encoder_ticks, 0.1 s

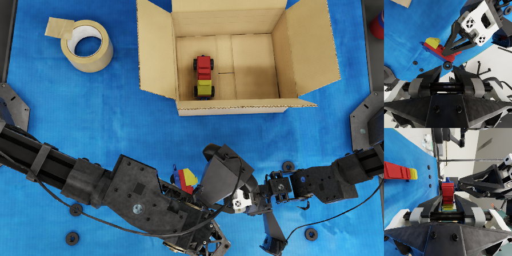R joints 26 20 44 18 -64 -98, -158 -7 139, -17 99 -2, 0 2 100, 31. L joints -22 28 -29 0 90 -71, -188 14 183, 0 0 -100, -65 -76 0, 27. Camera -162 14 789, 21 -2 -98, 2 -100 2
2342,2271,2551,2254,1322,933,31,1798,2364,1722,2046,3077,1235,27

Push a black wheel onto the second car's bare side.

2342,2271,2551,2254,1322,933,17,1800,2361,1731,2046,3071,1237,16
